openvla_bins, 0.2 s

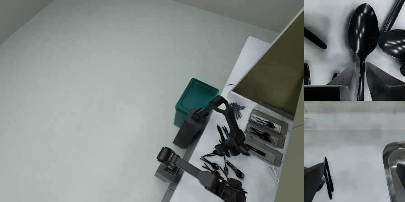R 425 521 838, 66 65 39, -53 76 -37, 85. L 538 347 1219, 5 55 83, -93 34 -17, 11. Camera 1263, 0 -44 -90

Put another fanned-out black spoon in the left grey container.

128 128 128 128 128 128 253 128 128 128 128 128 128 13
